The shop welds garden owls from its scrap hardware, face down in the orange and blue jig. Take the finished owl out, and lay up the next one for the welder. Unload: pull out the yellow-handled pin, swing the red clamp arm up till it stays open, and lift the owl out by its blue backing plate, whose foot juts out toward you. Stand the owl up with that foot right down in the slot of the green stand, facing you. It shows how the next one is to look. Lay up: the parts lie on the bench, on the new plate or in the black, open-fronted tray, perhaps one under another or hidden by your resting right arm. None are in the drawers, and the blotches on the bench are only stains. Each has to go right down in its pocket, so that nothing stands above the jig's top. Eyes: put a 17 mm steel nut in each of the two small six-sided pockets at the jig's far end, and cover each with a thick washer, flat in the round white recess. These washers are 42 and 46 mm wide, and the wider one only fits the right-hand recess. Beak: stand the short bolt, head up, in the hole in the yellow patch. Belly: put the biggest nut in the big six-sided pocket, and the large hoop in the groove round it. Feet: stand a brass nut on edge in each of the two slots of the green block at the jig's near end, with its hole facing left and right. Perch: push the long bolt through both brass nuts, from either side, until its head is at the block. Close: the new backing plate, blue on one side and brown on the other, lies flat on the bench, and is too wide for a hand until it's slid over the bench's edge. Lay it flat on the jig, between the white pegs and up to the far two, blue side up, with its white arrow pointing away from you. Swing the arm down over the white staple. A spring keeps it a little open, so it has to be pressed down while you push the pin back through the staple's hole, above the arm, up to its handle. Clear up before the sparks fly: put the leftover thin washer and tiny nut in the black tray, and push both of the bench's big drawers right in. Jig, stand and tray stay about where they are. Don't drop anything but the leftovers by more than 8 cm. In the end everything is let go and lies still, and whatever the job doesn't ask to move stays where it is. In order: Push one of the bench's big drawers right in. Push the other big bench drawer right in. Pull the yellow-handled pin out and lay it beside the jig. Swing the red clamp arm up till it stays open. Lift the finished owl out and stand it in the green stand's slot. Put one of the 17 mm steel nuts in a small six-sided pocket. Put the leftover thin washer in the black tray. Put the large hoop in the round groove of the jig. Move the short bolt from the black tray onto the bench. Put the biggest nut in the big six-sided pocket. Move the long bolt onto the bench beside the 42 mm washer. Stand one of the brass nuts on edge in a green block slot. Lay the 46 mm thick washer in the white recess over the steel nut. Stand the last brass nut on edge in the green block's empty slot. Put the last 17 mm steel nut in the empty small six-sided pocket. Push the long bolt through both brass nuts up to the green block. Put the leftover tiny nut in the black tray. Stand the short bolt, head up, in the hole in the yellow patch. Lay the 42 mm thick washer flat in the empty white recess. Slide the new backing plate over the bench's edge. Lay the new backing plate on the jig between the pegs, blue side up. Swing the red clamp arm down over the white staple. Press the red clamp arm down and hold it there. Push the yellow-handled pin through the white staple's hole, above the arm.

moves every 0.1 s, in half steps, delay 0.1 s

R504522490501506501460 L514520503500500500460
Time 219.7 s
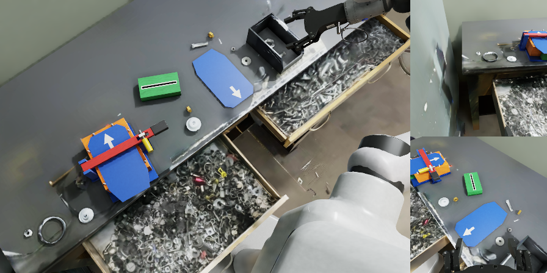C572 R553677380420560503503499600070e637645302 L435704174450557566580501560071e549679141

R507544479504512501460 L530542507501500499460
R516578459506522503460 L554578512504498496460e558470513
R519600448507530504460 L566600514506496497460e568462515
R525614437506534506472 L578620516509496497472
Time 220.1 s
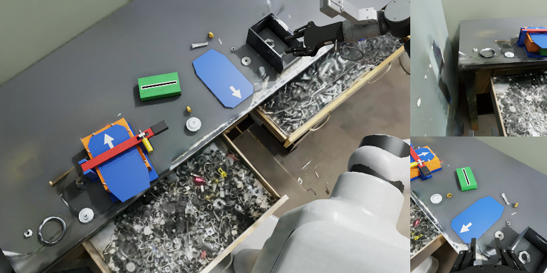C572 R556692374421558519519494598012e639650288 L443717175449555566580501561012e556677144

R526614435508536506489e482562353 L575622519511494503488
R530614434507538504500e466556354 L569624519513492504500e535492533
R529608435506538509500 L566624519513492504500e518494519
R539606434504534507500 L569626522508494503500
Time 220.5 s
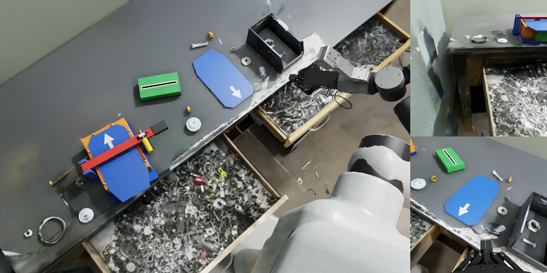C572 R563715363428554543544487589000e635659261 L456741179443547568577501564000e563676151

R545608434501532507500 L562626526508494503500
R553608434500530508500e472494435 L542606532507496501500e477524505
R555608433500528508500e482488456 L528590534e470522490
R563612427496524507500 L511564537
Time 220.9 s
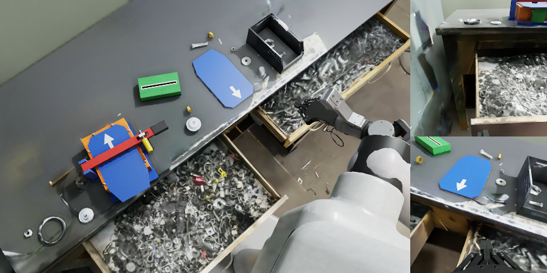C572 R573735350436548559562487578000e628661245 L465763184440543567575501566000e561680155

R563610430494522508500 L494548540503502500500
R559604440496518510500e490520504 L477528536
R553600445497516511500e500524523 L474518534e473512487
R539588457496510510500 L477508525e478504477
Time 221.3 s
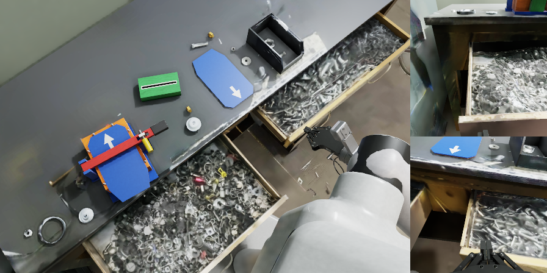C572 R585755338440544567572493569000e624665243 L462770190440542567575500567000e556684155

R526574472494510508500 L487506521
R507552493497506508500e504526538 L488504517
R496540504499504507500e511520545 L487500515
R481528515 L486500517e489500486
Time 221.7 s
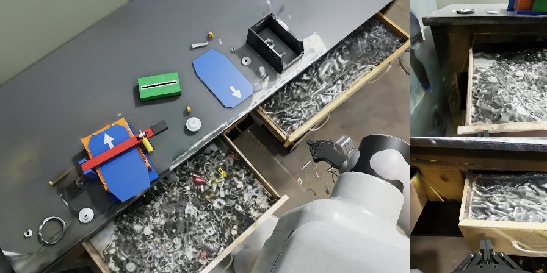C572 R588767335442542569576499565000e624670249 L460771194441543568575500566000e554684153

R474522525 L486498520e487500484
R477512525 L480498528
R483508520e512502533 L476498532
R487504515e518496533 L468498542
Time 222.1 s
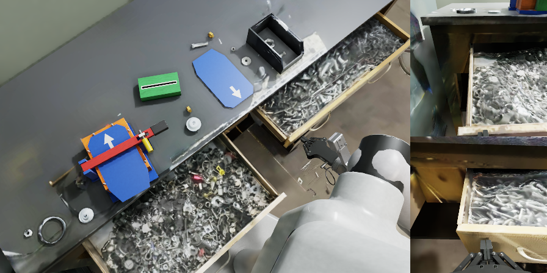C572 R584770340442542570577499564000e624673254 L457771197441543568575500566000e551685152

R486502508 L463498548
R489500511 L457496553e473516504
R486500514 L455496557e469518502
R480500520 L454496559
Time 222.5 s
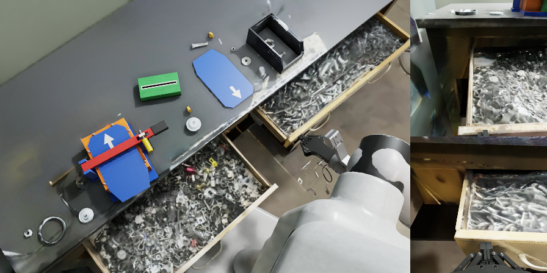C572 R582771341442544569576499565000e626673258 L450771205440543568575500566000e547688154

R473496529e507504527 L455496557
R461490541e505506534 L455496557
R451486548 L455496557
R447486555504500504500 L454496559
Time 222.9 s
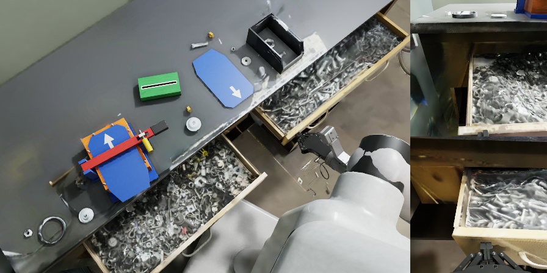C572 R579772346443545568576499565000e626674262 L441771215441543568575500566000e542692157

R443486559504500504500 L454496559
R441486560504498504500 L455496557e457518514
R441486560504498504500 L455496557e456516512
R443486559504498504500 L455496557
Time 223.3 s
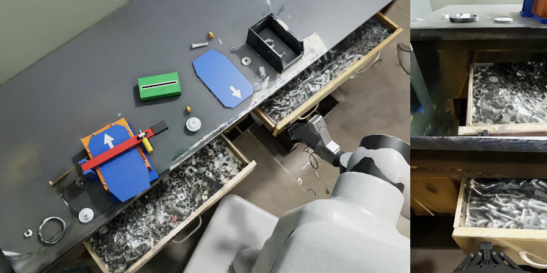C572 R571772355443545569577500564000e624677267 L433771225440543568575500566000e535696161

R444486557 L454496556
R447486555 L454496556
R451486550 L454496556
R457486545 L456496555
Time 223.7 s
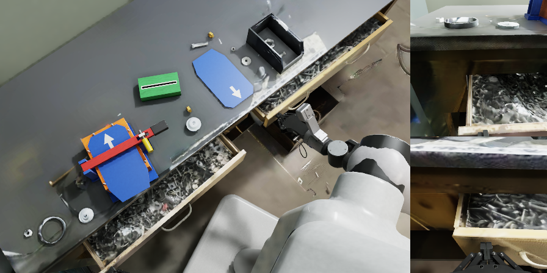C572 R562772365442544569576500564000e622681272 L424771235441543568575500566000e527699166

R463488539 L456496555
R470490532 L461496549
R474492525 L466496545e459504515
R479494521 L473496535e463502508
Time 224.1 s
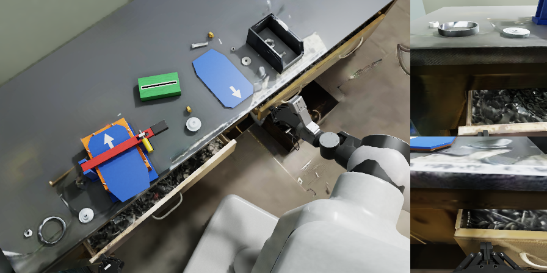C572 R557771370442544569576500565000e620683276 L417771244440543568575500566000e520701171

R481494518 L477496531
R484494515 L483496525
R484494515 L483496522
R484494515 L486496520
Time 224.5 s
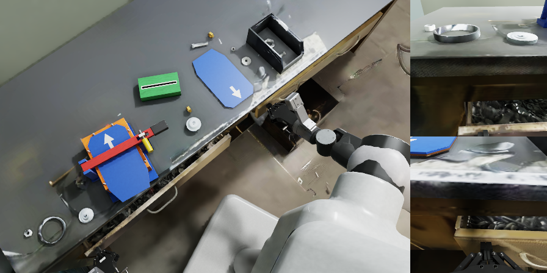C572 R556771372442543569576500565000e619684277 L413771248441543568575500566000e515701173

R484494515 L487496518
R487492513 L490496515
R491492508 L490496515e482498498
R493494507 L493496513e484498496
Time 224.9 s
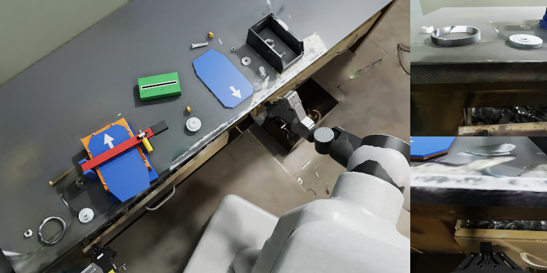C572 R554771374442544569576500565000e618685278 L412771250440543568575499566000e513701174

R493494507 L497496508
R491492506 L497496506
R491492506 L499498504
R491492506 L499496504
R491492506 L499496504
R491492506 L499496504
R491492506 L499496504
R491492508 L499496504
R489492511 L499498504
R486492514 L499496504
R484490515 L499496504
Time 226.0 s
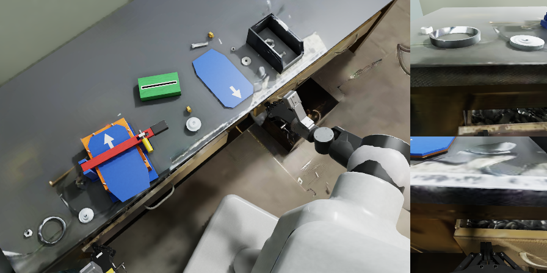C572 R555772374442544568576500565000e618685278 L411771250440543568575500566000e511701174

R500500500500500500500 L499496504
R500500500 L499496504
L499498504
L499498504
